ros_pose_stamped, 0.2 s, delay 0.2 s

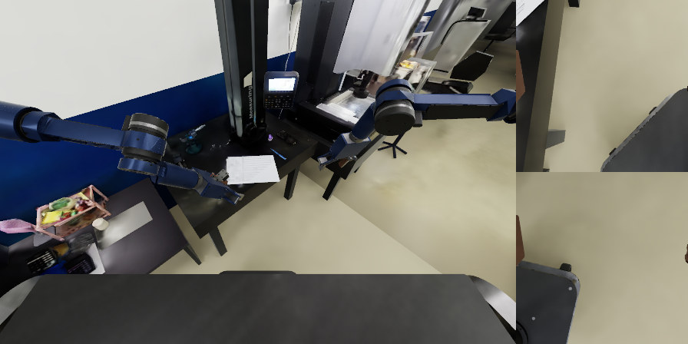R 481 -278 286, 25 5 -97, 21 -98 0, 75. L 380 82 275, 42 -41 -81, -70 -72 0, 75. Base. Camera 22 -2 776, 66 0 -75, 0 -100 0
right_pose: {position: {x: 0.4815, y: -0.2783, z: 0.2859}, orientation: {x: -0.986, y: -0.107, z: -0.127, w: 0.014}}
right_gripper: {position: 0.0750}
left_pose: {position: {x: 0.3803, y: 0.0824, z: 0.2753}, orientation: {x: 0.881, y: -0.359, z: 0.286, w: 0.117}}
left_gripper: {position: 0.0754}
base: {forward: 0.0000, left: 0.0000, turn_left: 0.000}

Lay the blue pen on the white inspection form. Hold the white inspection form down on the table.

right_pose: {position: {x: 0.4813, y: -0.2780, z: 0.2858}, orientation: {x: -0.986, y: -0.107, z: -0.127, w: 0.014}}
left_pose: {position: {x: 0.3806, y: 0.0826, z: 0.2756}, orientation: {x: 0.881, y: -0.358, z: 0.287, w: 0.117}}
base: {forward: 0.0172, left: -0.0098, turn_left: 0.029}
